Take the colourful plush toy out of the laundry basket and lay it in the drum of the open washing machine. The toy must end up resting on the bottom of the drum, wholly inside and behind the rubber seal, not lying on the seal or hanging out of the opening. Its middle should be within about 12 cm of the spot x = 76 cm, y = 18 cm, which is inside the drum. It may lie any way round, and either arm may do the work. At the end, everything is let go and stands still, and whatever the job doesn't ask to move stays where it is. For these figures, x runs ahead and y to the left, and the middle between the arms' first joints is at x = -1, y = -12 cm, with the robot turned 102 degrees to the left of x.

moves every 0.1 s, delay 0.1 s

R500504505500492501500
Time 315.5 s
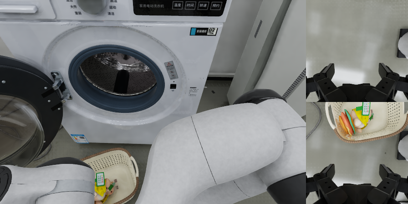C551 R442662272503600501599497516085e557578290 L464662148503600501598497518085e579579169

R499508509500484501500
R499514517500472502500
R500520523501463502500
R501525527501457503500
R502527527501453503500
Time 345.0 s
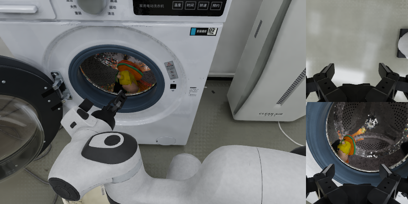C551 R469624355512534593569430517085e578595268 L464662148503600501598497518085e579579169

R499498501
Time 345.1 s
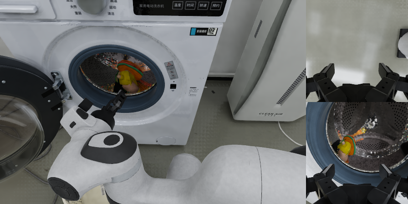C551 R468624355512534593569430517085e577595268 L464662148503600501598497518085e579579169

done
